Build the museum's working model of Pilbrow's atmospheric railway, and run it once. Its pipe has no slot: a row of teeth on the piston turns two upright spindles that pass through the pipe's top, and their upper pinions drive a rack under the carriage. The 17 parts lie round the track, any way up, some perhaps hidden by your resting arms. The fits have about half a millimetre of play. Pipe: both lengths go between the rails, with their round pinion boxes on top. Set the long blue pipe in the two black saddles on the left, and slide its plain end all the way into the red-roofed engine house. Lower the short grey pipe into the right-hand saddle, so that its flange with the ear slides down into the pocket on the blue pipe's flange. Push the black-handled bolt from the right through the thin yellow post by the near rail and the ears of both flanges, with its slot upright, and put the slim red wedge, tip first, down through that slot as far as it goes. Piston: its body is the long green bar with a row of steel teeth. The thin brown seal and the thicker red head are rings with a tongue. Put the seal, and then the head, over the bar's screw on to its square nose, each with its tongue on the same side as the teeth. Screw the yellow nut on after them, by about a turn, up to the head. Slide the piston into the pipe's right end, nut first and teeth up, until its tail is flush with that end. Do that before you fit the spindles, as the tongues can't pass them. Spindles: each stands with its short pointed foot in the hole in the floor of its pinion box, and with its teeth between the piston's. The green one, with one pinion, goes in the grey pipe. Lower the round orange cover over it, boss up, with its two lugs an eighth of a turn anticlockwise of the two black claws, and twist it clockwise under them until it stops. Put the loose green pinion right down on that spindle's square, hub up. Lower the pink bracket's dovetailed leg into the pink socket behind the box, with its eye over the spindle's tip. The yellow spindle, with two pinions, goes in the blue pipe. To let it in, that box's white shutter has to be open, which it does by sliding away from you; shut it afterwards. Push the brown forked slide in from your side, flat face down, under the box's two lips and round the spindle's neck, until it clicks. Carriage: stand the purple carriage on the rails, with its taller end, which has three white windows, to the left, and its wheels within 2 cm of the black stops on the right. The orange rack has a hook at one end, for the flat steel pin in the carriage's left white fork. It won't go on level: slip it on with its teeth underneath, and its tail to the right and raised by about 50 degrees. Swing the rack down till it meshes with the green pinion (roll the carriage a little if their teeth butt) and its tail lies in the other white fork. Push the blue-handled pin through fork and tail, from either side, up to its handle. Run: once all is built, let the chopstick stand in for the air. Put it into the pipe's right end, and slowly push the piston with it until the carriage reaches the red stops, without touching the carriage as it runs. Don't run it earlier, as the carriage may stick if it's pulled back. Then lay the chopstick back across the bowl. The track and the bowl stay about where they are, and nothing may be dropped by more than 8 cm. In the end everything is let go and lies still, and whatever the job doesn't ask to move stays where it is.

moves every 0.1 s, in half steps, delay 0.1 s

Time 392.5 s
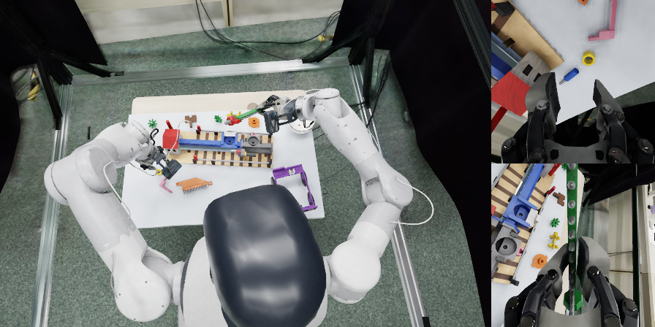C570 R515744390413545522482432571008e609725308 L422786353508600502435507424042e419660303

L486534498499506510500
L486536501498506511500
L487536499496506510500
L487528499499506507500
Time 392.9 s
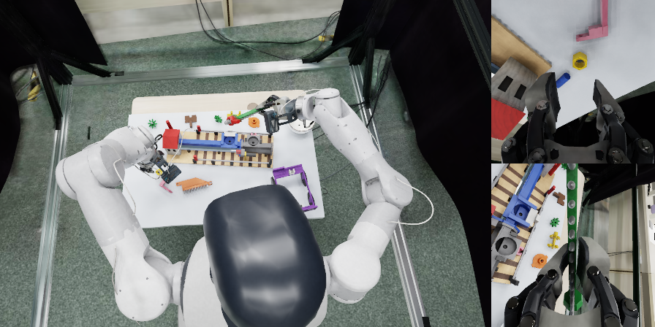C570 R515744390413545522482432571008e609725308 L419794352500600500431501427042e421665307

L489520501499504504500
L494516500
L499514501
L499514501
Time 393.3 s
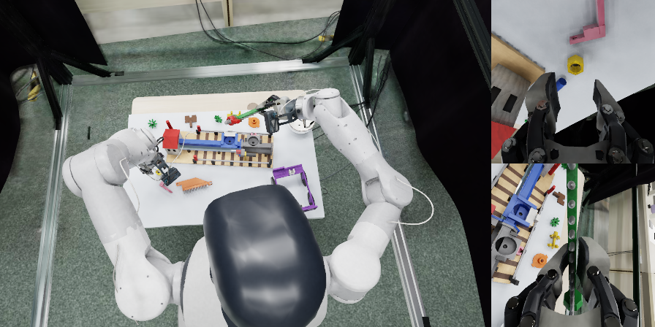C570 R515744390413545522482432571008e610725308 L417798352498600500430498429042e422669309

L500514503
L500514503
L500514503
L499508501
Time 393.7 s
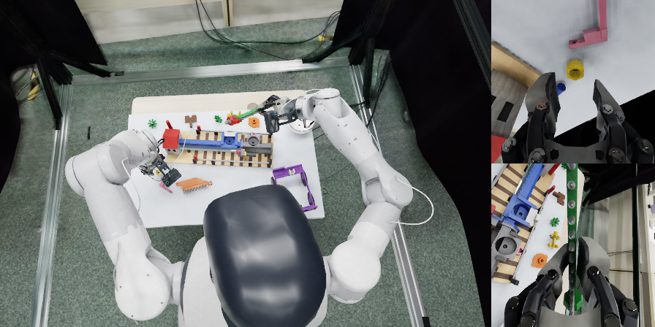C570 R515744390413545522483432571008e610725308 L417801352498600499430498429042e422671310

hold
hold
hold
L500504503
L500510503503500500500
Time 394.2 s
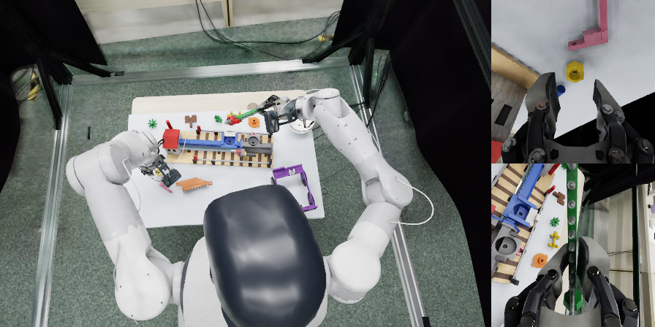C570 R515744390413545522483432571008e610725308 L417802352498600500430498429042e422672310

L501510501
L503510497
L501512499
L500510500
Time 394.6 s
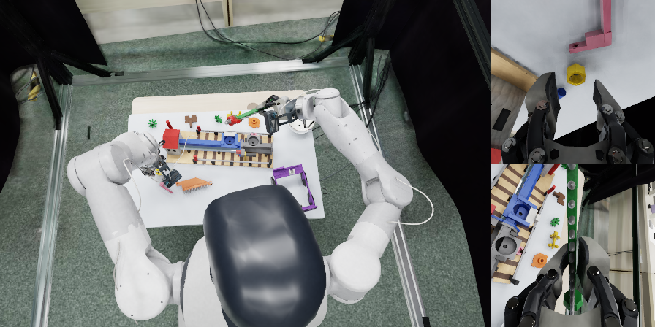C570 R515744390413545522483432571008e610725308 L417804352498600501430499429042e422673310

L499510501
L501514501
L501512501
L501508501
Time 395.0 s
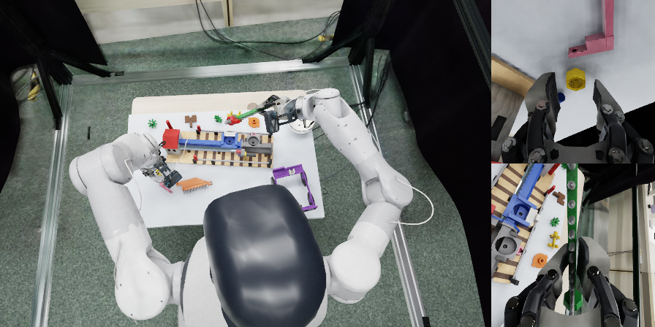C570 R515744390413545522483432571008e610725308 L417806352498600501430499429042e422675311

L500508503
L500506500
hold
hold
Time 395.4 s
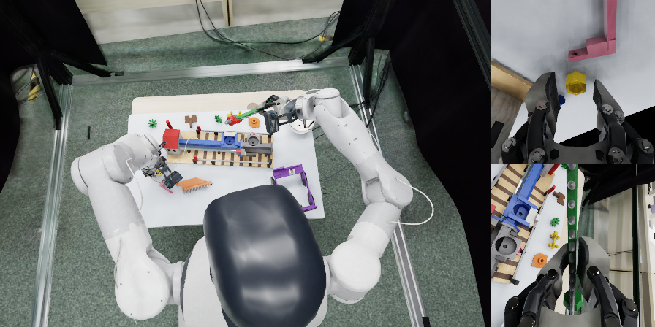C570 R515744390413545522483432571008e610725308 L417808352498600501430499429042e422676311

hold
L500500500500500500460
L500500500500500500460
L500500500500500500471
